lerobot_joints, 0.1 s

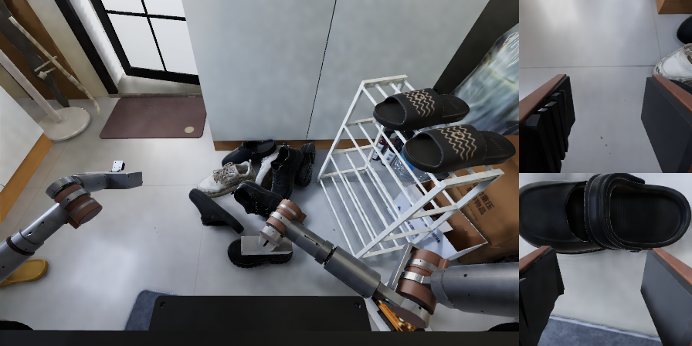R joints -74 103 51 -74 -7 82 51, 437 -11 172, 23 5 -97, 4 -100 -4, 44. L joints -82 -67 112 -120 8 72 -45, 632 437 316, 65 0 -76, 0 -100 0, 37. Torso joints 54. Base. Camera 153 -1 990, 59 0 -81, 0 -100 0
{"right_j1.pos": -74.2, "right_j2.pos": 102.9, "right_j3.pos": 51.1, "right_j4.pos": -73.8, "right_j5.pos": -7.4, "right_j6.pos": 82.4, "right_j7.pos": 51.3, "right_grip.pos": 61, "left_j1.pos": -82.3, "left_j2.pos": -67.3, "left_j3.pos": 112.4, "left_j4.pos": -120.0, "left_j5.pos": 8.3, "left_j6.pos": 71.9, "left_j7.pos": -44.7, "left_grip.pos": 51, "t1.pos": 53.8, "forward.pos": 0.0, "left.pos": 0.0, "turn_left.pos": 0.0}

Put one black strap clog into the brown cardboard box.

{"right_j1.pos": -71.9, "right_j2.pos": 104.9, "right_j3.pos": 51.3, "right_j4.pos": -63.3, "right_j5.pos": -10.3, "right_j6.pos": 75.6, "right_j7.pos": 51.2, "right_grip.pos": 61, "left_j1.pos": -82.3, "left_j2.pos": -67.3, "left_j3.pos": 112.4, "left_j4.pos": -120.0, "left_j5.pos": 8.3, "left_j6.pos": 71.9, "left_j7.pos": -44.7, "left_grip.pos": 50, "t1.pos": 53.8, "forward.pos": 0.0, "left.pos": 0.0, "turn_left.pos": 0.0}
